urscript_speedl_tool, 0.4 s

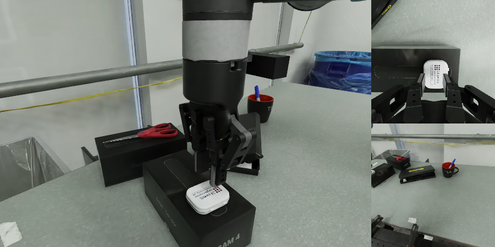R 33 189 267, 0 100 0, 52 0 -85, 30. Camera 322, 0 41 91, 100 1 0

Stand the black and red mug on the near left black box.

speedl(in_tool([0.226, -0.225, -0.013, 0.01, -0.02, -0.02]), a=5)
rq_move(164)
